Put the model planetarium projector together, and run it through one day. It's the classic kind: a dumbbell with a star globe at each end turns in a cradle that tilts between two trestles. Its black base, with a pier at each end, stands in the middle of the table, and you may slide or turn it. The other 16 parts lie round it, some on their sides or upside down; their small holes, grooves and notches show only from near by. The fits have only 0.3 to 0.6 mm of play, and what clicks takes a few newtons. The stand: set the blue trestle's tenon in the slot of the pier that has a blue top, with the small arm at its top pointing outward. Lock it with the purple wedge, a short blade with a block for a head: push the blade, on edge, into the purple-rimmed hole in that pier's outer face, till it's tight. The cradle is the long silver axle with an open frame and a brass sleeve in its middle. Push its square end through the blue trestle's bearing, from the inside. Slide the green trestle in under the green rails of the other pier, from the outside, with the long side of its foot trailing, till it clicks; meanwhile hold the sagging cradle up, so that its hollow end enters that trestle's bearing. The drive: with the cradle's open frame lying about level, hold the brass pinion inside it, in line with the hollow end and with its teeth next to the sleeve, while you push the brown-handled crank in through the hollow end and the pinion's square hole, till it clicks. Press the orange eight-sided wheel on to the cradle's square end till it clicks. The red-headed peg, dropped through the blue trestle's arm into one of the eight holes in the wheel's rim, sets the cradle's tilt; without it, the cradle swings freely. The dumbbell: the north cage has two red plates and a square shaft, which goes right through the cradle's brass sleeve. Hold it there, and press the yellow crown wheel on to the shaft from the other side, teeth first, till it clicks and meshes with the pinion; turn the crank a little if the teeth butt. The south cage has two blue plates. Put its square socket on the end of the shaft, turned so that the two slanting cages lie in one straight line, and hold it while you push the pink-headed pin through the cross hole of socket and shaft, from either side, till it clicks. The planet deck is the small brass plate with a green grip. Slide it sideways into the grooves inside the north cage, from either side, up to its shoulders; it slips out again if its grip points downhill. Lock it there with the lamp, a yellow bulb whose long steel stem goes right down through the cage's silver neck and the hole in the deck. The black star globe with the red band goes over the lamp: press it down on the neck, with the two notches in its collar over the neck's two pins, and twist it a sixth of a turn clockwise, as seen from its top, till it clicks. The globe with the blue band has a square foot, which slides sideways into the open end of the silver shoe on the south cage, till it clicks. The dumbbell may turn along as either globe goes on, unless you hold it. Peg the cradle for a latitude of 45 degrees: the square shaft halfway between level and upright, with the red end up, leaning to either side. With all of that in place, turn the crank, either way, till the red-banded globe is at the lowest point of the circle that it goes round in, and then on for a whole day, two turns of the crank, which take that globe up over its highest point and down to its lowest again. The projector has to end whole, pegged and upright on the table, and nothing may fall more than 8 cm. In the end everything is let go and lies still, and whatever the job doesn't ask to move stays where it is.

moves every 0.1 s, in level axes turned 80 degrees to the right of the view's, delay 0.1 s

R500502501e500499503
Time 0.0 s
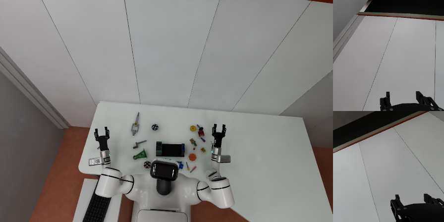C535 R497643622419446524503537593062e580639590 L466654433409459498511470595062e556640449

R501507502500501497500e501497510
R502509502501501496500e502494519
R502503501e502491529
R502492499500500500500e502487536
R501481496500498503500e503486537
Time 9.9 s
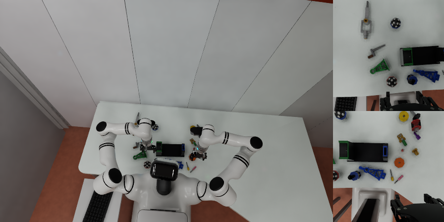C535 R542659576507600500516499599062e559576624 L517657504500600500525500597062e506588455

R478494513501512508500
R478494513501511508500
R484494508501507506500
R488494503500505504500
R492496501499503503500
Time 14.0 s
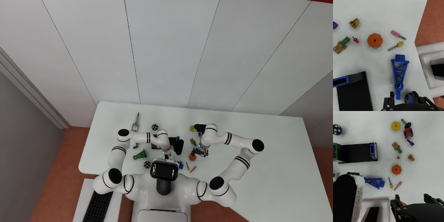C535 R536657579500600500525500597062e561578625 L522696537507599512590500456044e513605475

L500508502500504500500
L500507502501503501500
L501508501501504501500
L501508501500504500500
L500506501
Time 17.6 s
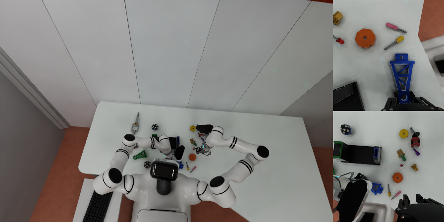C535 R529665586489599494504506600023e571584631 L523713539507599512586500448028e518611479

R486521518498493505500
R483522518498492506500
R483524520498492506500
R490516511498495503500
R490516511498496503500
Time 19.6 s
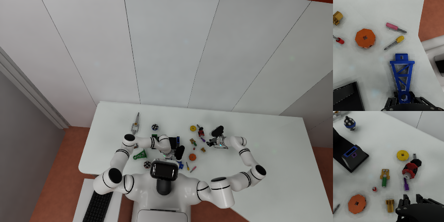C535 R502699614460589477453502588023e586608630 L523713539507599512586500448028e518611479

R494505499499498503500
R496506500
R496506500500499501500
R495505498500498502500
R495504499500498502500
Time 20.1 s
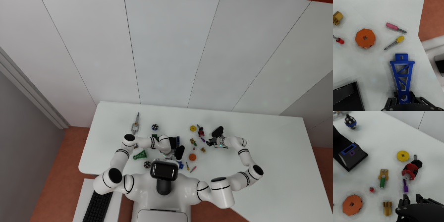C535 R500702614458588476450500587023e585611628 L523713539507599512586500448028e518611479

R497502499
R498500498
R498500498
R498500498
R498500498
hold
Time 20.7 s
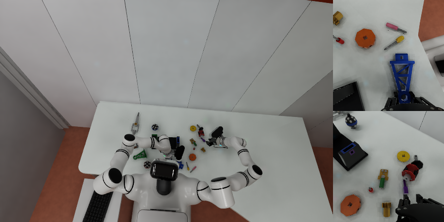C535 R500703614457587476449499586023e584612627 L523713539507599512586500448028e518611479

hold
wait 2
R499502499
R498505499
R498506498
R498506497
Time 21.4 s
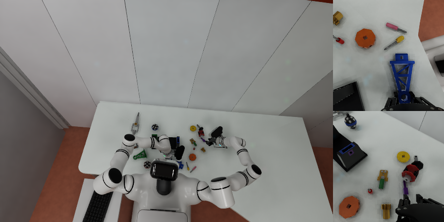C535 R499704614457587476450499586023e583613626 L523713539507599512586500448028e518611479

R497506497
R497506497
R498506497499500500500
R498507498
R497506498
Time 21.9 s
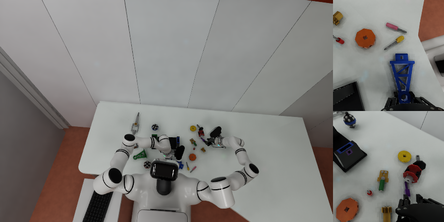C535 R497707613457587475450500586023e581614625 L523713539507599512586500448028e518611479

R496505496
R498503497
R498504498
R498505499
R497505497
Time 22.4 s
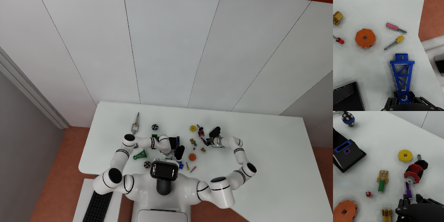C535 R496710612457587475450500586023e579616623 L523713539507599512586500448028e518611479

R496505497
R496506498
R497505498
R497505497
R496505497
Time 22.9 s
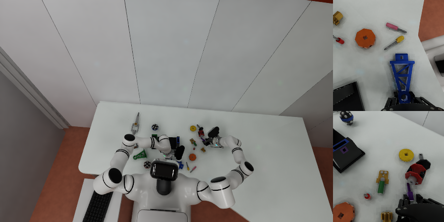C535 R495713611457587475450500586023e577617621 L523713539507599512586500448028e518611479

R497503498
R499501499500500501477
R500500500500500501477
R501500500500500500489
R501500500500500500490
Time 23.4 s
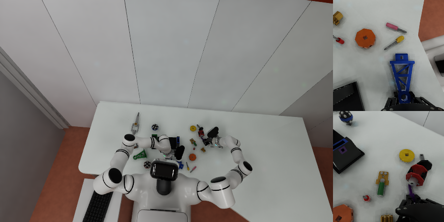C535 R494713611456586475450500586011e577618621 L523713539507599512586500448028e518611479

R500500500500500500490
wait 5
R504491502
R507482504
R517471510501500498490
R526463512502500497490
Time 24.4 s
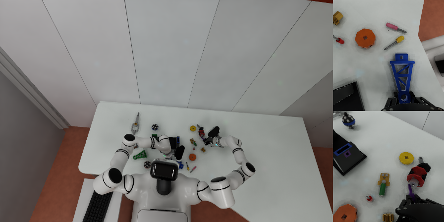C535 R497706610457587474450501587011e582613625 L523713539507599512586500448028e518611479

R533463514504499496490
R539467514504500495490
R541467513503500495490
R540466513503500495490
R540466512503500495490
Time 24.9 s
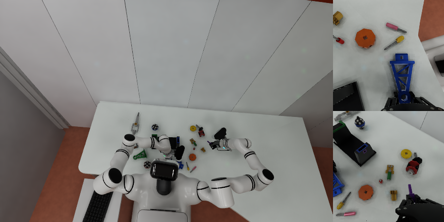C535 R515687615464590478450501586011e596598634 L523713539507599512586500448028e518611479

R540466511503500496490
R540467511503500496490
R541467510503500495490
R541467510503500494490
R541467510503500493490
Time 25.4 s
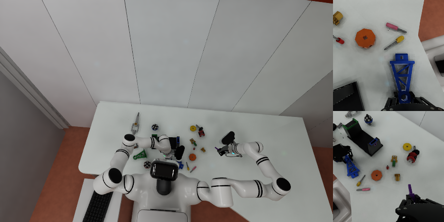C535 R534669619470594481448501586011e609581636 L523713539507599512586500448028e518611479

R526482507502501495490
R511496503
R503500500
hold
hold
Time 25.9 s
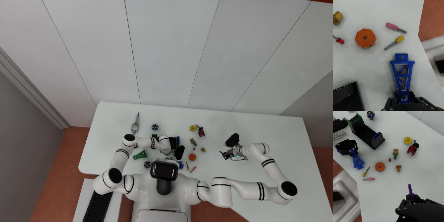C535 R540664620474595483449501586011e613572635 L523713539507599512586500448028e517610478

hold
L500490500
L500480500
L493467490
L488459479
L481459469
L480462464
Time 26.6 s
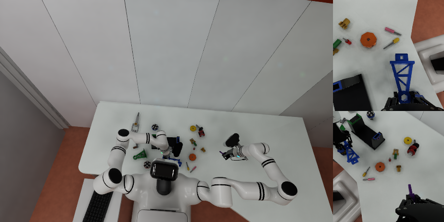C535 R540664620474595483449502586011e613572635 L520696532508599513585500448028e511602469

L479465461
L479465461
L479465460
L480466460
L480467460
